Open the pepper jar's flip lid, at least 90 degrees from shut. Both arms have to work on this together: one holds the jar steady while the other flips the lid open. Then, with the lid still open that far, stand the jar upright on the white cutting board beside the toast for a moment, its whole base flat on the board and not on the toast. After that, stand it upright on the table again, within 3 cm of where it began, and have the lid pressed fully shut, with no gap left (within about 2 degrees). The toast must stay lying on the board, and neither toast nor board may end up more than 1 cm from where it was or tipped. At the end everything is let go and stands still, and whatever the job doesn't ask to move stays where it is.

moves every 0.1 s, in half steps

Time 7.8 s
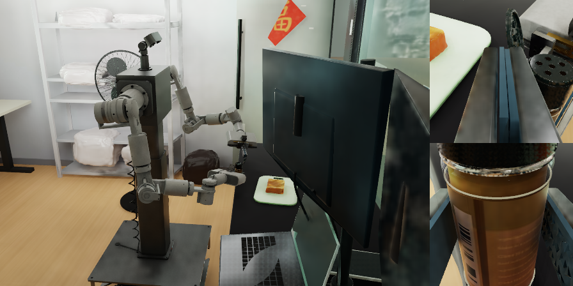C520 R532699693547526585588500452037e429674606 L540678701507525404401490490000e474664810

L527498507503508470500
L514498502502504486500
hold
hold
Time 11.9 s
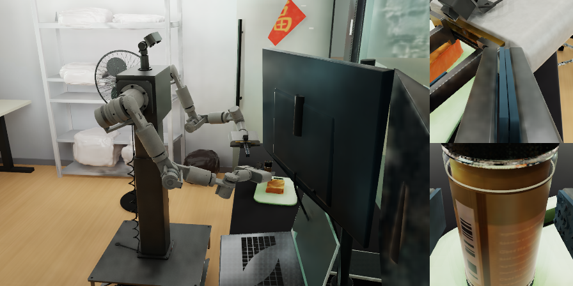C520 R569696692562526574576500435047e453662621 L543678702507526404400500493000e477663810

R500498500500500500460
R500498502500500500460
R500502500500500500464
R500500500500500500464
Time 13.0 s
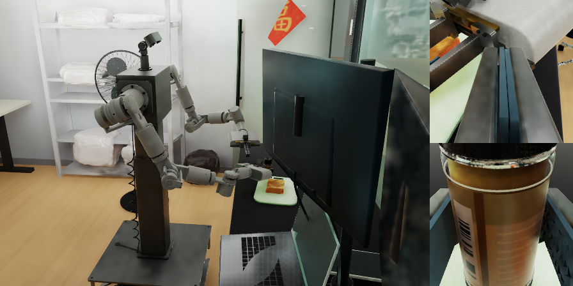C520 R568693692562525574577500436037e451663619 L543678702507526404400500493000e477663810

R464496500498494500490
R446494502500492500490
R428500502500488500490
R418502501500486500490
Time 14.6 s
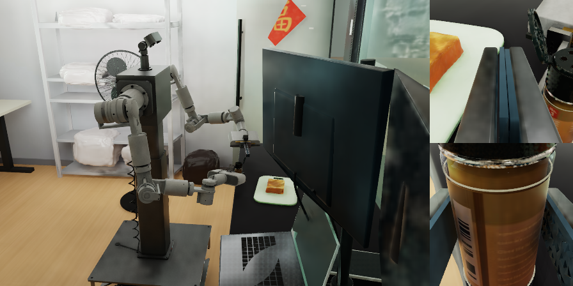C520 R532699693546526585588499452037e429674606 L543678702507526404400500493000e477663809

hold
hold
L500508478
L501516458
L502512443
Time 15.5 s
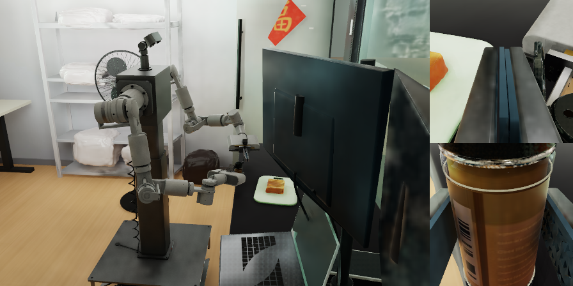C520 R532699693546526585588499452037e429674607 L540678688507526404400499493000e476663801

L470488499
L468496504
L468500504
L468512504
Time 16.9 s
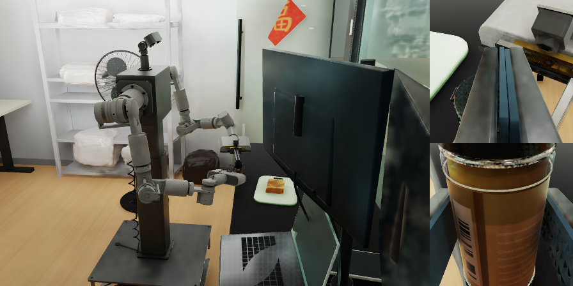C520 R532699693546526585588499452037e429674606 L529681689507525404400499492000e467669805

L498486500
R500500500500498502530 L501478508500500498540
R500500500500498502530 L502472514498500498540
R495496489500500500534 L500480522500500500540
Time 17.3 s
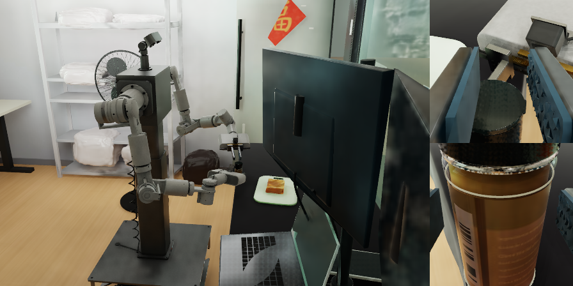C520 R531698693546526585588499452061e429674606 L529677691507526404400500493029e467669807

R490494479500500500521 L499486530500500500540
R482486468500498500507 L500494540500500500539
R477476458 L501502546500500500526
R477468456500496500500 L500512550500500500513
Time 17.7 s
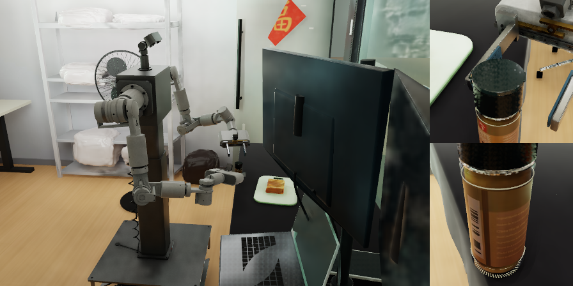C520 R528694685545525585588499453076e426674599 L529676700507526404400500493075e467668813

R479462458 L500516554
R481456458498496500500 L501514542
R482454462 L501510526
R489464471 L499504512
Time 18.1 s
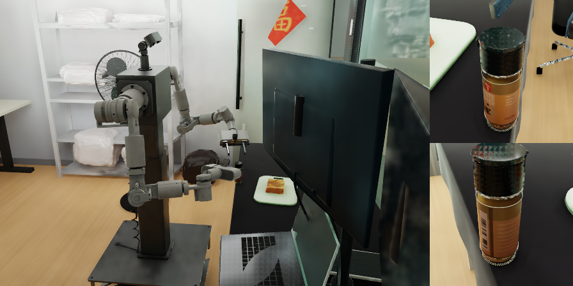C520 R524684677544525586589499455076e424673590 L529678708507525404400500493075e465668818

R492474481
R497488490
hold
hold
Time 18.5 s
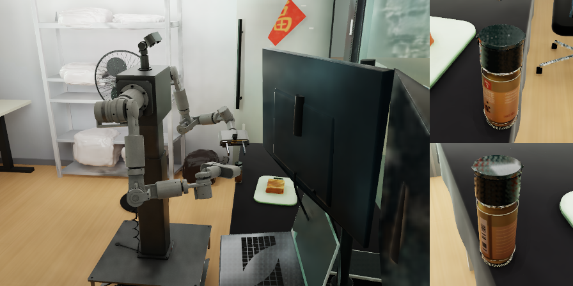C520 R523681676544525586589499455076e424673587 L529678708507526404400500493075e465668818

hold
hold
hold
hold
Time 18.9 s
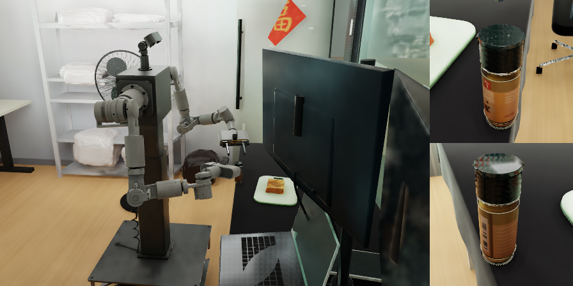C520 R523682676544526586589499455076e424673587 L529678708507526404400500493075e465668818

hold
hold
hold
hold
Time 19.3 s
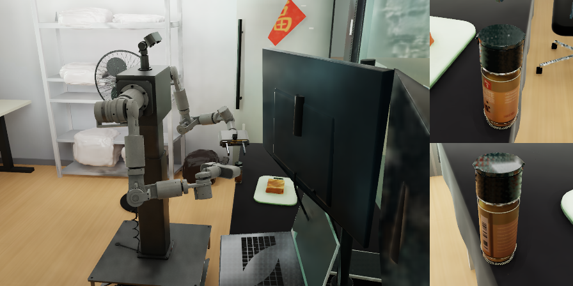C520 R523682676544526586589499455076e424673587 L529679708507526404400500493075e465668818

hold
hold
hold
hold
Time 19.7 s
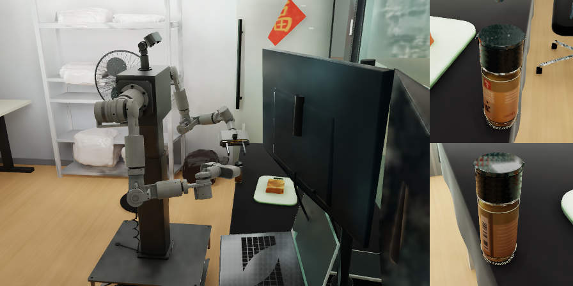C520 R523682676544526586589499455076e424673587 L529679708507526404400500493075e465668818

done
